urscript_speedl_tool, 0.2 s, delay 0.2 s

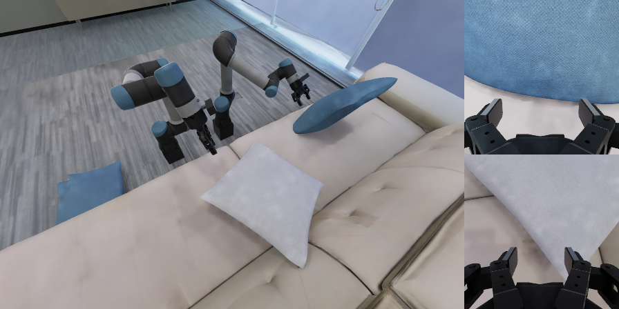R -76 525 367, 38 87 -31, 20 -40 -89, 54. L 499 757 907, 56 61 -56, -73 4 -68, 84. Camera 1243, 0 85 53, 100 0 0

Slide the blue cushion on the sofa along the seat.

speedl(in_tool([-0.240, -0.141, -0.071, 0.21, -0.12, 0.55]), a=5) # right
rq_move(34) # right
speedl(in_tool([-0.009, 0.011, 0.030, -0.01, 0.01, 0.00]), a=5) # left
rq_move(0) # left
